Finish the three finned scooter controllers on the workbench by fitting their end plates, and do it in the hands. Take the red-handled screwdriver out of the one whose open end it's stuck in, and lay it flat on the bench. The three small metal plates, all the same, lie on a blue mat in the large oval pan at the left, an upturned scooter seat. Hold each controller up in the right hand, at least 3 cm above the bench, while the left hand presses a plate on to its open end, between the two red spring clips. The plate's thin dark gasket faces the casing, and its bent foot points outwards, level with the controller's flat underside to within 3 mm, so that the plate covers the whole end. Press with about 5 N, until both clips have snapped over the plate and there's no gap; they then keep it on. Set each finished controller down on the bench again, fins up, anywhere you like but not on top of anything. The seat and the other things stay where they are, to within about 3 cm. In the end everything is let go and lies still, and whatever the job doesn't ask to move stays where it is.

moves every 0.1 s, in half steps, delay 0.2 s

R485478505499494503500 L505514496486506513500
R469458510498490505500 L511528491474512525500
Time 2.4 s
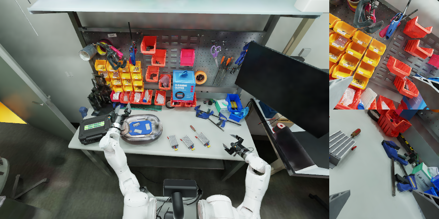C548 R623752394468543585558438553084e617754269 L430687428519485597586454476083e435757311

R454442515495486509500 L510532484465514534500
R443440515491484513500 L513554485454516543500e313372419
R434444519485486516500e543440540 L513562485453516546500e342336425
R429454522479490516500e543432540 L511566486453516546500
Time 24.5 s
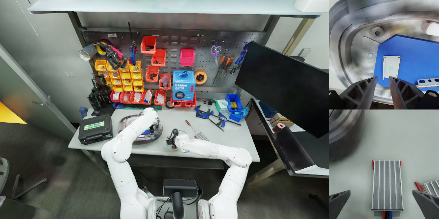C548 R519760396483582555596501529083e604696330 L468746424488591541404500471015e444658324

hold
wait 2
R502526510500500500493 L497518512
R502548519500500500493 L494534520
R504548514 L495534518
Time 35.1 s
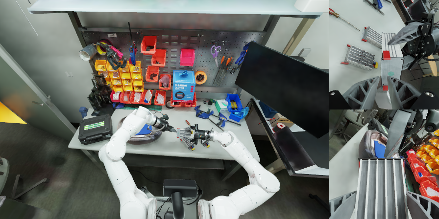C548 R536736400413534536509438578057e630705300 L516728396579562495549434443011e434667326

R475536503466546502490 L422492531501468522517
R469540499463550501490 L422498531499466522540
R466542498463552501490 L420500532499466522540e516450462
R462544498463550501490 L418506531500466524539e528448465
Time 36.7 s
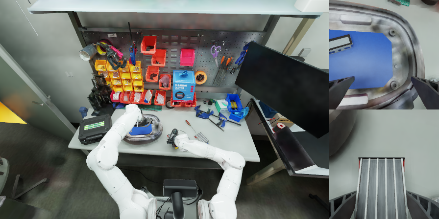C548 R518771405483581556596500529057e602714332 L462737419514591538598481510078e429661317

R502524499 L430530530499466518500
R502514499 L436534527498472521500
R500506500500500500514 L438534522498474519500e514532531
R502506499 L441532520499476516500e510540531
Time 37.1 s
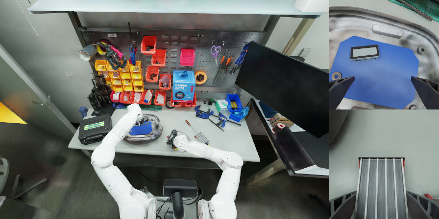C548 R518775405484582555596500528057e600715332 L448742425492591540593493535078e424674324

R502504499500500500518 L475518512501488506500
R503502497500498500509 L490504502
R506484489 L496498500
R507466481 L492500502e495518504
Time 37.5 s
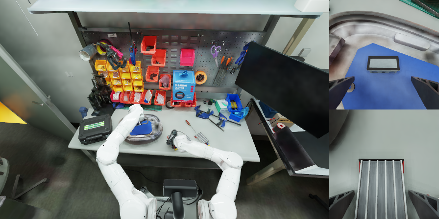C548 R518775405484582555596500528076e601715332 L441746428482591538590500544078e426678327

R508448479 L491498500e494520505
R509444476 L495502498
R505466487 L496500500
R501488497
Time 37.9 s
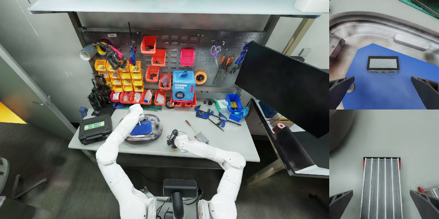C548 R520767400484582555596500528077e603712331 L441746428482591538590500544078e425680328

R503502497
R503502497
hold
hold
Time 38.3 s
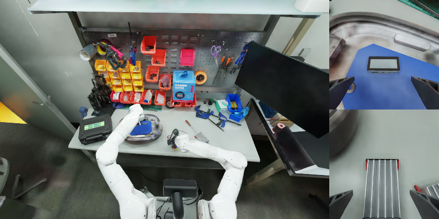C548 R519765400483582555596500529077e603711331 L441746428481591538590500544078e425680328

hold
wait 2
L495518509
L492532517
L494536516
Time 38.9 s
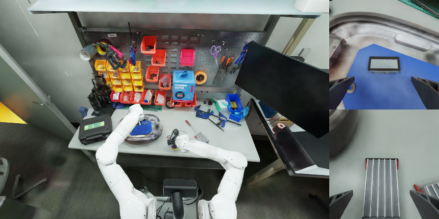C548 R520765399484582555596500528077e604711331 L440747429481590538589500545078e425681328

L497528512498500501500
L498524510e504528514
L500520509e501530511
L503518507
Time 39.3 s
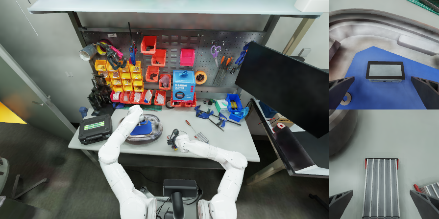C548 R520765399484582555596500528077e604711331 L438753431480590538589501545078e426684330

L500510504
L503510505
L503512507
L501514506
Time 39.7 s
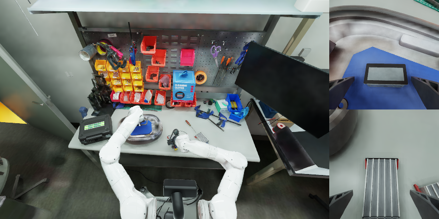C548 R520765399484582555596500528077e604711331 L438756432481591537589501545078e426687331

L502510504
L503506503e500514504
L505502502e499514503
L504502500499500498460
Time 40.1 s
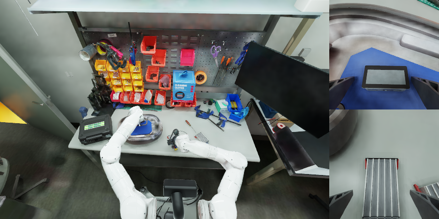C548 R520765399484582555596500528077e604711331 L437758433480591537589501545078e427688332

L500500500500500500460
L502500499500500500460
L503500501500500500460
L503500501500500500460
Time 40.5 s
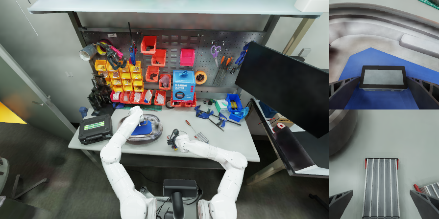C548 R520765399484582555596500528077e604711331 L437758433480591537589501545063e427689332

L503500501500500500460
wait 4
R502484499504484494500 L503478497
R503468497510468489500 L504458494
R504450500517458485500 L520442491498516496490
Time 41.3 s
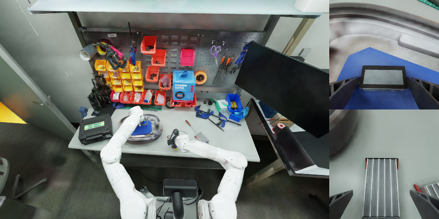C548 R520765399483582554594498533077e605710330 L438757433480591537589501545063e427689332

R504444498518452483500 L531442486495530494490
R505440497520450482479 L542450481491544491490
R505442497520450482479e533456472 L552458478489556490490
R505446497522452481467e535428466 L553460476498556490490
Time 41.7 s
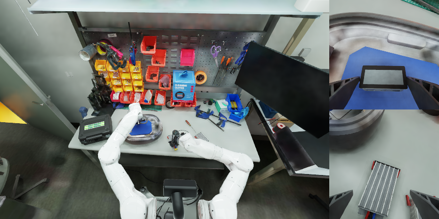C548 R521755398473578557576481562068e610705326 L444747430491593535597500525063e427683330

R511472499514474487477 L536492483497534493490
R510498498502494495488 L497500484494520501490e627350479
Re500470496 L461490487493506503490e628384487
R502478499511478491500e511458480 L469462486494528501490e628412492
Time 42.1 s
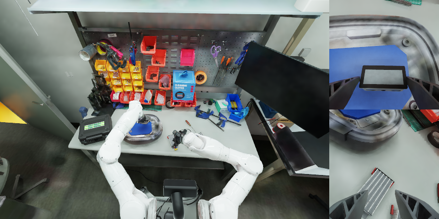C548 R521748397467575558559469574035e615697321 L458745427509594533600492498063e433670327

R506466495522458481494 L496446482500552496490e563452489
R511460495526454479494 L533444467500574487490e516482492
R510462493528454479500 L559446455502588481490e491494491
R513464494529456478500 L573454444503594479490
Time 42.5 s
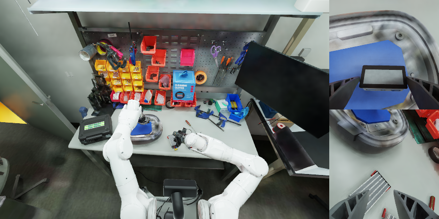C548 R521741397458570558531451581029e619690315 L460740427520593530596489473063e444660326

R513470494531456477500e520472458 L577464438509596476490
R511470495532458479500 L574470442512590474490
R513474494532460479500 L561480456517570475490
R511474495534460478500 L557484471521560475490
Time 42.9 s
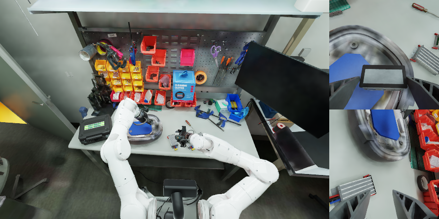C548 R522733395449563559496430571029e624686307 L475733418549585517560481422063e441662326

R511476495536462479500 L557486471525556473490
R511478495538462478500 L559488475529552471490
R511482495538464478500 L560488472532550470490e456536500
R511482495539466480500 L561490470535548471490e459542501
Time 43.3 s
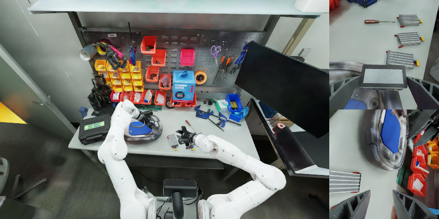C548 R523728394441556558469418548029e627686301 L486730413568573510524490403063e436666327

R509482496541468479500e519530474 L564488471540544466490
R509482496544468480500e518532476 L564490473541542466490
R506482495544468482500 L559496471541538466490
R510486498544470480500 L560498472543536465490
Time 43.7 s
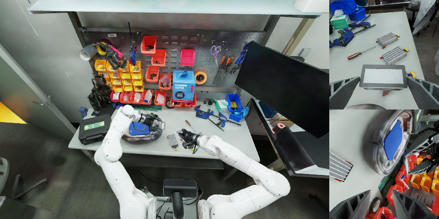C548 R524725393434548558448415511029e631691296 L499728408585553502491518402063e429674327

R509494496544472480500 L557500471547530463490
R510494498546474481500 L558500473549526462490
R510498498541478483500 L549502473540522468490e486562513
R507498497535480484500 L545504477536520473490e491566515
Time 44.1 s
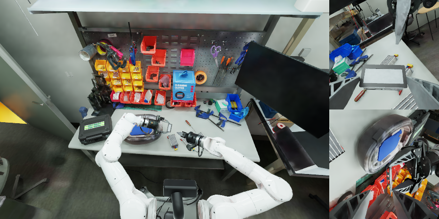C548 R526722392427538557438427470029e633694291 L511727402596529496480556420063e426683330

R504500500518490492500 L524496491520510482490
R504500505 L506498499502502495490
R503500503 L499496503
hold
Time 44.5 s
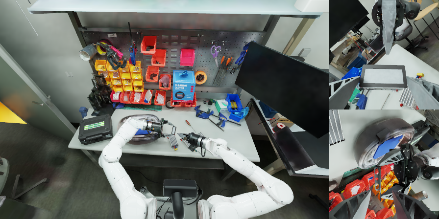C548 R526722391425534556437437454029e634696289 L517727400598518491481570431063e425691332

hold
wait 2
R488504512
R479508521
R475510518499500498500
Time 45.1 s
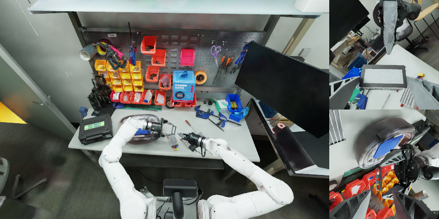C548 R526722392425534557437437454029e633696291 L517727400598518491481570431063e426691332

R480508514
R485506511
R489506509
R491506509
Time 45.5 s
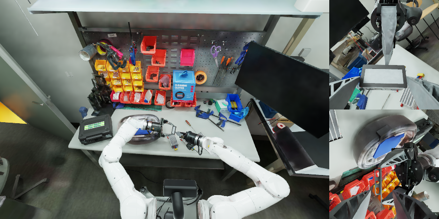C548 R522723395425534557437437454029e631694295 L517727400598518491481570431063e426691332

R488506508
R488506508
R488504508
R494502505
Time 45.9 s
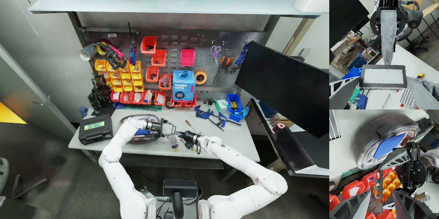C548 R520724397425534557437437454029e630693298 L517727400598518491481570431063e426691332

hold
R500500500499500498472
R500500500499500498472
R498498501500500500486
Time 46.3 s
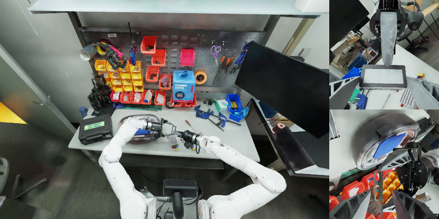C548 R519725397425535557436437455016e630693299 L517727400598518491481570431063e426691332

hold
hold
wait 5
L499500498500500500514
hold
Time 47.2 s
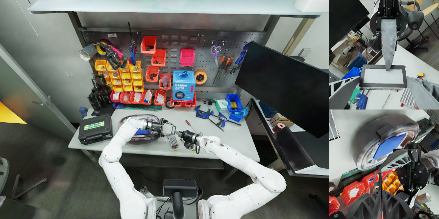C548 R519725397425535557436437455002e629693299 L517727400598518491481570431064e426691332

L500500500500500500496
L499500503500498500489
L499500503500500500494
hold
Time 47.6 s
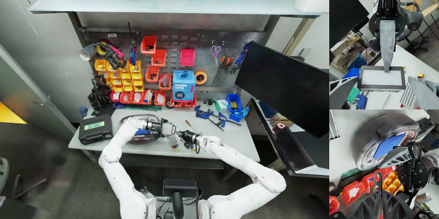C548 R519725398425535557436437455002e629693300 L517727400598518492481570431064e426691332

hold
hold
L493500499500500500515
L487498500500500500515
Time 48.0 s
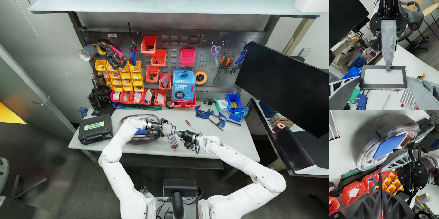C548 R519725397425535557436437455002e629693300 L517727400598518491481570431067e425691331

L466492502503500501509
L448488506e474530486
R502500499495504504500 L449486508515500504500e470528483
R502500499488506508500 L459482508526502508500
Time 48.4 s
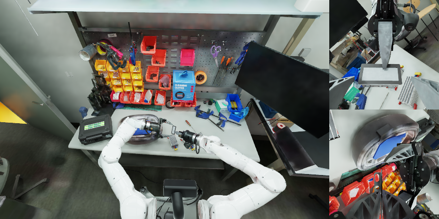C548 R519725397425535557436437455002e629693299 L511727399597520490479570432078e424692330

R498502496467514524500 L483480501535506515476
R497500499451522538500 L493486499541506518476
R497502499439528545500 L501482493543508518460
R497500497431530551500 L503482492543508518460
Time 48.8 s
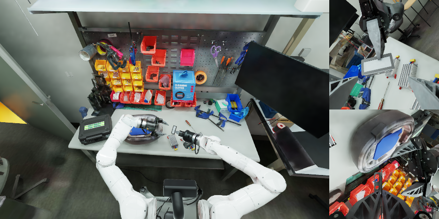C548 R519725398426535557445420478002e630693299 L506726400594534493468581451057e419694327

R496500495428532555500e503522503 L505482491545508517472
R499500498428534555500e503526503 L505484491546508518490
R497496497430532554500 L503484492544508519500
R496496495430532554500 L505484491544510519500
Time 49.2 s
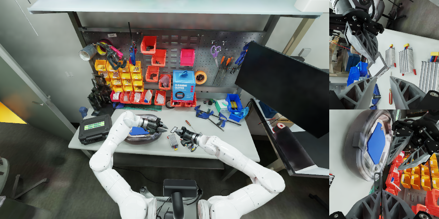C548 R520725398426536557483408536002e630696300 L506725399588548502453586481017e414694322

R497498497430532554500 L503484492544510519500e481520482
R497498499431532556500 L503486492544508519500e481524482
R499496503431534556500 L503486492543508518500
R501498502428534555500 L504486489543508518500
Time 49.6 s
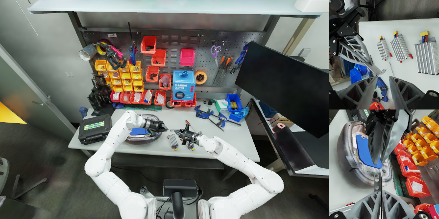C548 R519725397425535556530442576001e630699300 L506723398579559514439578511016e410696318

R498496501430534554500e500530504 L504488489542508520500
R499498503430534554500e500532504 L504488489542508520500
R498492501431532556500 L505488491544508519500
R501494502430534554500 L502490490544508519500
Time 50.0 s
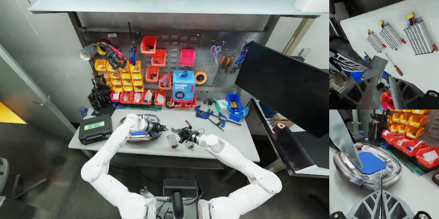C548 R519726397426536557562506578001e630702301 L506721396571564530430560538016e407698314

R501498502439530545500 L502492490537508518500
R498498501448524539500 L503492492532506516500
R498500501472512521500 L502494495517504508500
R499500503494504505500 L500498496
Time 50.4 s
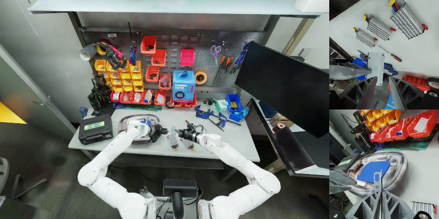C548 R519725397426535557565559548001e630704301 L506720395564563545425536556016e405700310

L496500502
L497498503
L497498503
L497498503
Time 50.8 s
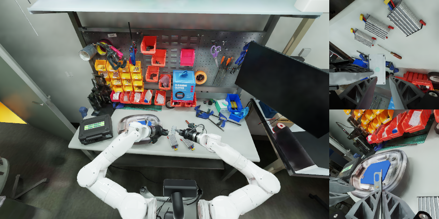C548 R519725398426535557564562545002e630705301 L507720395564562545426535557016e404700310

hold
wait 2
L510512508
L519520518
L523524516499498498500
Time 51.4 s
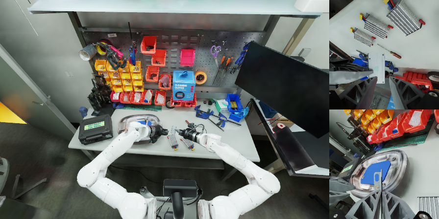C548 R519725398426535557564562545002e630705302 L507720396564562546426535557016e405700310

L517518514
L512514508
L510510508
L510512508e505488506
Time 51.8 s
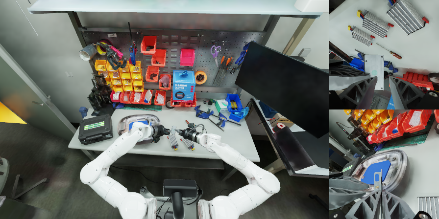C548 R519725398426535557564562545002e630705302 L511724399564562546425536556016e406700313

L510512508e504486505
L508510507
L510508507
L509506505
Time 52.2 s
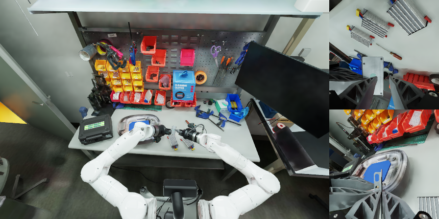C548 R519725398426535557564562545002e630705302 L512726400564562546425536556016e407700314

L505504502
hold
L501502502500500500484
L501502502500500500484
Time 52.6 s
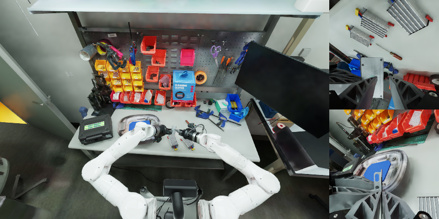C548 R519725398426535557564562545002e630705302 L513726401564562546425536556016e408700315

L502502499500500500495
L500502500
hold
hold
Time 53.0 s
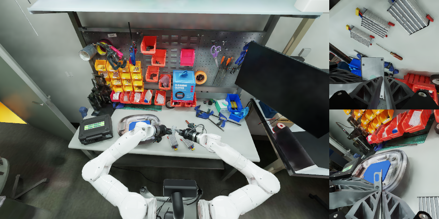C548 R519725398426535557564562545002e630705302 L514726401564562546425536556001e408700315

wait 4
R499500498500500500521
R499500498500500500521
R500500500500500500514
hold
hold
hold
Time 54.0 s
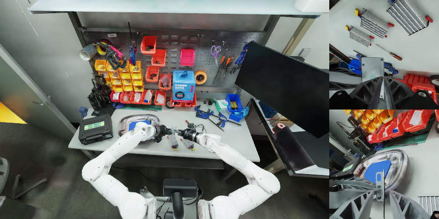C548 R519725397426535557564562545021e630705301 L514727401564562546425536556001e408700315

hold
R511496495
R517492490
R533498480501498493500 L499498498497502497499
R544508475500496487500 L499500498494504492499
R559536488500496471540 L497500495486508480499
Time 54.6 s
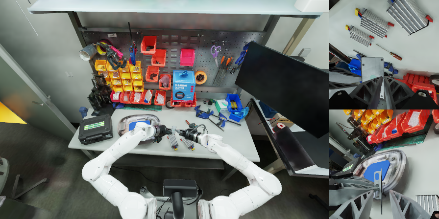C548 R524725395426538556566560545021e631704298 L514726400565561544427538557001e407701315

R563562498500496458540 L497504488478514471499
R568582508498496448540 L493504490469516461499
R569594510496494444530 L493504490465518457499e502514504
R565596512498492444517 L490506493470516463499e506510508
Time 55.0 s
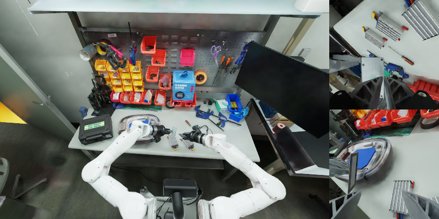C548 R535736394438557553578541548067e632703297 L515726397580552529442559556002e407703315

R564596510498492444506 L492510493473514470499
R554584508497494451500 L498506496484508483499
R547574507498494457500 L497508503494500496499
R526542504498496477500
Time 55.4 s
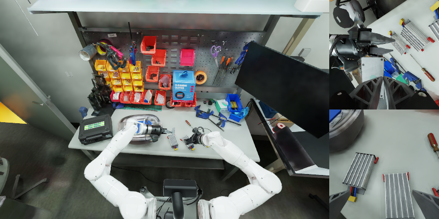C548 R549755396462578550585509552083e629702302 L514727395592537512462579549002e408705316

R507514501499500494500 Le499490498
Le499490498
hold
R498504496
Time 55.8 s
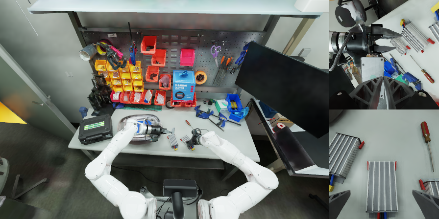C548 R552760397470582549585500552083e628702305 L514727395592537512462579549002e408705316

R498504496
hold
hold
hold
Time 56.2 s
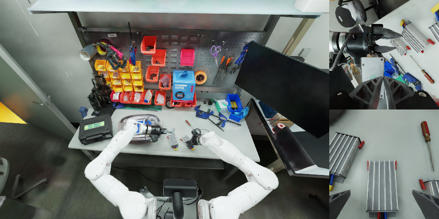C548 R552760396470582549585500553083e628702305 L514727395592537512462579548002e408705316

hold
R494528507500498500493
R492550512500498500493
R495548509
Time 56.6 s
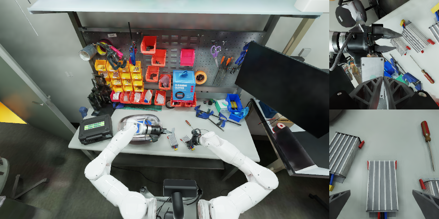C548 R552762397469581550585500553081e628703305 L514727395592537512462579548002e408705316

R497534512
R493528514e491492515
R494528511e491488515
R498522510
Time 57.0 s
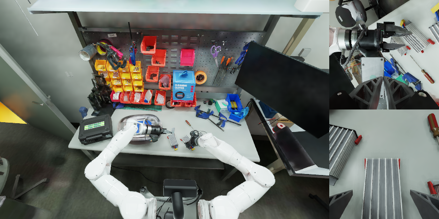C548 R550770399469582549585500553077e626704308 L514727395592537512462579548002e408705316

R501512506
R497508508
R497510508
R497514508
